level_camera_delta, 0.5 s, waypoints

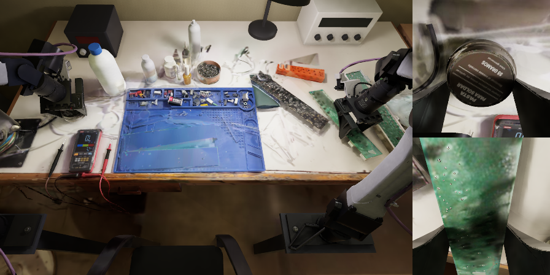R 455 612 363, -13 99 2, 95 12 29, 59. L -437 611 436, -7 93 36, 99 2 14, 74. Camera 628, 1 87 49, 100 -1 0

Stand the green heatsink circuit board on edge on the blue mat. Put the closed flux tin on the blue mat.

R499494507503500500485 L504432509503500498485
